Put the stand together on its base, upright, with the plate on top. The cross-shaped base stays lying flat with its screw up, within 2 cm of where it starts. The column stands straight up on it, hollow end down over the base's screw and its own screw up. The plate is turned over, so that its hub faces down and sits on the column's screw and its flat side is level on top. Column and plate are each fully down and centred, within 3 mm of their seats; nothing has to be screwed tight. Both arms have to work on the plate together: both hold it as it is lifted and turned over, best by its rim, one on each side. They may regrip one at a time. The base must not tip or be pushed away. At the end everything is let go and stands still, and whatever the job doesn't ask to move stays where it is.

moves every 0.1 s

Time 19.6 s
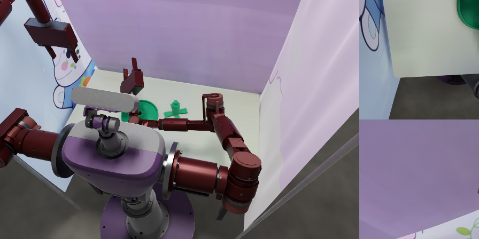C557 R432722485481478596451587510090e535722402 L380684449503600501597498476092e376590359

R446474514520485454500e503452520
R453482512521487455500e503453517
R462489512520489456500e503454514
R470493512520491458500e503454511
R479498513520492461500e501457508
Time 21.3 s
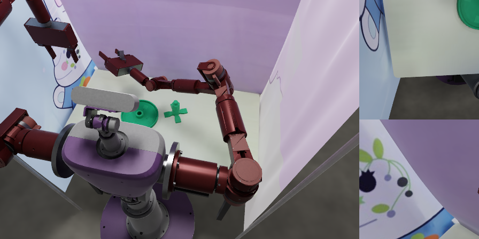C557 R407717498427496568560544567090e537680412 L380684449503600501597498476092e376590359

R496505496500498496500e501498500
R494512492501497491500e501498500
R492517489502495488500e502497500
R491522485503493485500e502496500
R491527481505491481500e503496500
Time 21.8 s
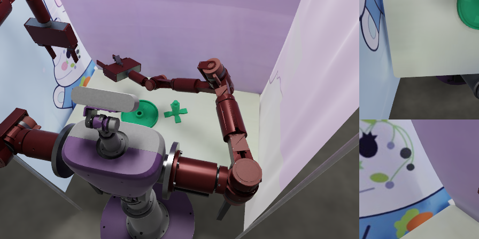C557 R403726492421510561561527574090e537678412 L380684449503600501597498476092e376590359

R493532477505489478500e504495500
R496535474506488476500e504494500
R499538470507485474500e504493500
R504540468506483474500e504493500
R511540466508482473500e504493499
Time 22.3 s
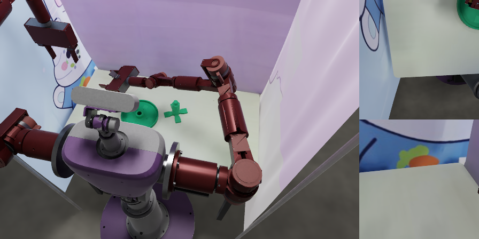C557 R402747476420543541541490591090e539676412 L380684449503600501597498476092e376590359

R517541463506481473500e503490499
R523540464509478471500e503491499
R530538463508476472500e504492499
R536535464506476473500e504492499
R540530467505476474500e504493499
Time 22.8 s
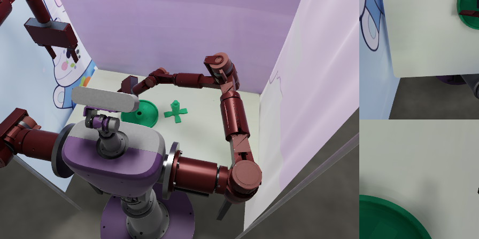C557 R418768456439577518487468594090e541671411 L380684449503600501597498476092e376590359

R543525469505475476500e504493499
R546520471504475477500e505493499
R549516473502476478500e504493499
R549511477501478480500e504493499
R547507481501479482500e504494499
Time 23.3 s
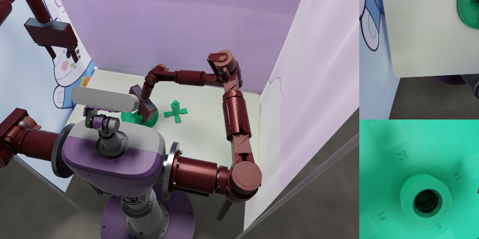C557 R443777441471596501435479573090e543668411 L380684449503600501597498476092e376590359

R544504483500481483500e503494499
R538501486499484486500e502495499
R533499489498486488500e502496499
R528498491498489490500e502497499
R519498494499492494500e502498499
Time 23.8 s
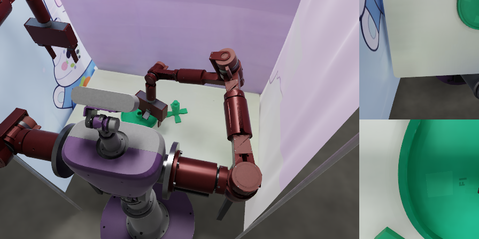C557 R461778434493600495416497554090e544666410 L380684449503600501597498476092e376590359

R511498497500495496500e502498500
R504499499e500500500
hold
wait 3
Le500500500
L500501501500502500500e500500501
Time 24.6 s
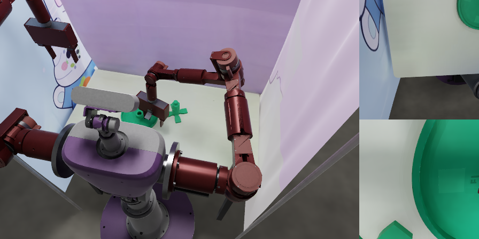C557 R463777434497600495413500550090e545665410 L380684449503600501597498476092e376590360

L501503502500505501500e501500503
L502506503500507501500e502501505
L502508505500510501500e502501508
L502510506500511502500e502501510
L503512507499513502500e503501512
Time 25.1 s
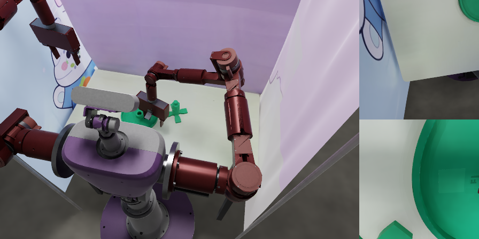C557 R463777434497600495413500550090e545665410 L381688452501600500592500460092e377590363

L504513508499515502500e504502513
L505515509499517502500e504502514
L505517509499519502500e504503515
L506519509499521502500e505503516
L507520509499522502500e505504517
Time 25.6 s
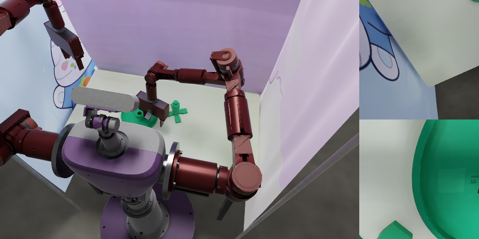C557 R463777434497600495413500550090e545665410 L383695456497600499575502434092e379591370

L507521509498523502500e505504518
L507523510498524502500e505505520
L508523509498525502500e506506519
L509524509497526502500e506506520
L509527509497527501500e506507522
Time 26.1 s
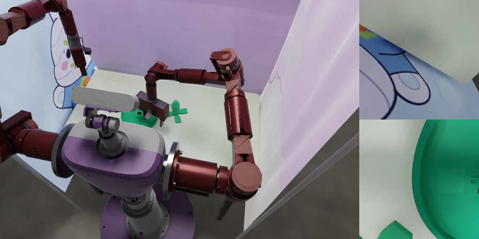C557 R463777434497600495413500550090e545665410 L388709462492600498532501405092e382594381

L510528508497528501500e506508521
L511528507497528501500e506508521
L511529506496529501500e506509521
L512529506496529501500e506510522
L513530505496530500500e506511521
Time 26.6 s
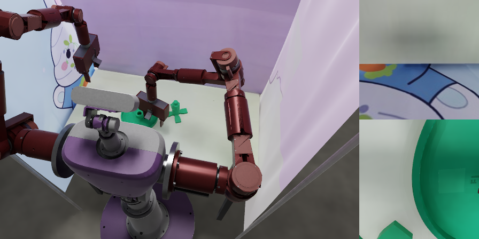C557 R463777434497600495413500550090e545665410 L393722465489599497483495402092e385599391

L513530504496530500500e506511520
L513531503496530500500e506512521
L513531502496529499500e505512520
L514531501496529499500e506513520
L515530500496529499500e506513519
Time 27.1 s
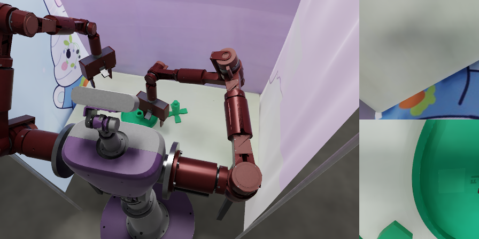C557 R463777434497600495413500550090e545665410 L401738467488599497432490427092e388605402

L515530499496528498500e505513518
L514530498496527498500e505514518
L514529497496527498500e505514517
L514528496496526498500e505514516
L514527496497525498500e504514515
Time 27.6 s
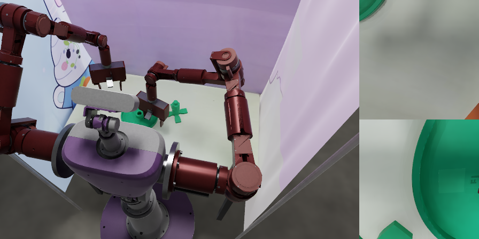C557 R463777434497600495413500550090e545665410 L409755466490599495403489477092e391613412

L515526495497525497500e504513514
L514525494497524497500e504513513
L513523494497521498500e503513513
L512521494498520498500e503512512
L512520494498519497500e503512510
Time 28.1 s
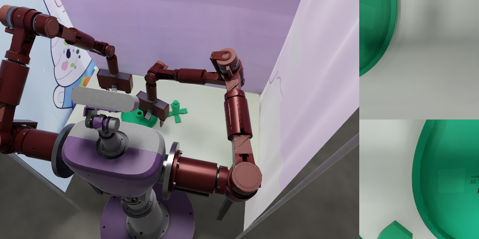C557 R463777434497600495413500550090e545665410 L416767464493600495402494520092e393620418

L511518495498517497500e503511510
L509516495498516498500e503510509
L509514495498514498500e503509507
L508513495499512498500e502508506
L506511496499510499500e501507505
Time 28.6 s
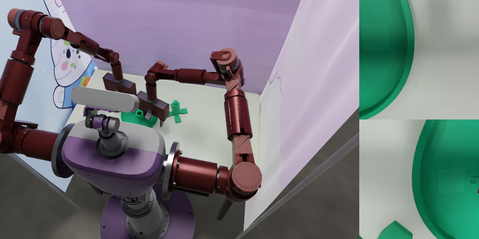C557 R463777434497600495413500550090e545665410 L421775461495600493410498545092e394624422

L505508497499507499500e501505504
L504505498500505499500e500503502
L502503498500503499500e500501501
Le500501501
hold
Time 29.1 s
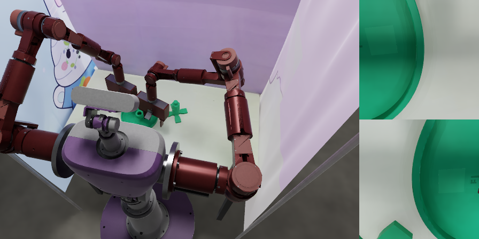C557 R463777434497600495413500550090e545665410 L423776461496600494414500551092e394626423

hold
hold
hold
R501503501500500500460 L499503500500501500460
R501505502500500500460 L498505499500500500460
R501505502500500500469 L498505498500500500469
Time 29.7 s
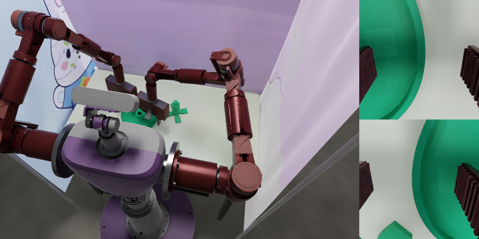C557 R464778434497600495413500550052e545666410 L423778460496600494414500551051e394626424

R501504501499500500483e505511502 L498505499500500500483
R501504501499501500493e505512502 L498505499500500501494
R501504501 L498504499
R501503501 L498503500
R500503501 L499503500
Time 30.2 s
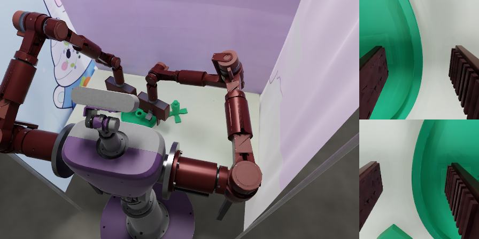C557 R464780435497600494414500550043e546669411 L422780460495600493414499551041e395627424

R500503500 L500503500
R500503500e504509501 L500503500
R500503501e505511501 L500502500
R500503500 L500502500
R500502500 L501502500
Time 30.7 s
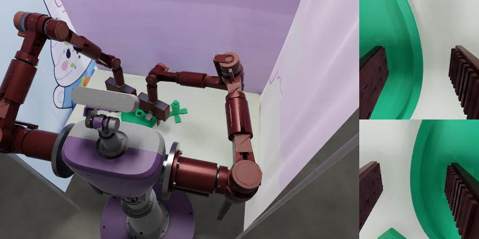C557 R464781435497600494413500550043e546673411 L422781459495600493414499551040e395628425

R500502500 L500502501
R500503500 L500503500
R500503500 L500503500
R500502500e505509500 L500502500
R500502501e505510501 L500502501
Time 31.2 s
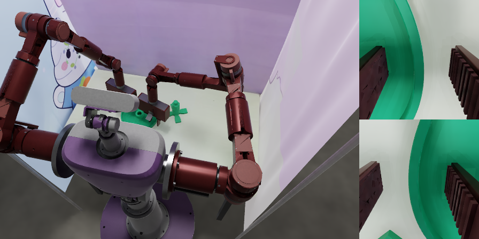C557 R464782435497600494413500550043e547675411 L422783459495600493414499551040e395629426

R500503500 L500502501
R501503500 L500502500
hold
hold
hold
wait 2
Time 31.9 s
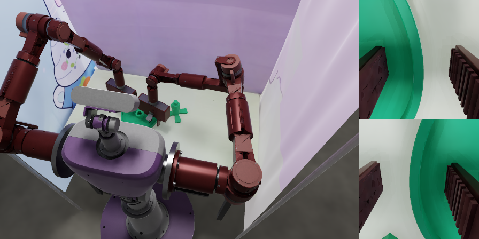C557 R464783435497600494414500550043e547676411 L422783459495600493414499551040e395630426

R499500500500500500460 L500500500500500499460
R500500500500500500460 L500500500500500499460
R500500500500500500479 L500501500500500500482
R500500500500499500494 L500501500500500500494
R500500500500499500495 L500500500500500500494
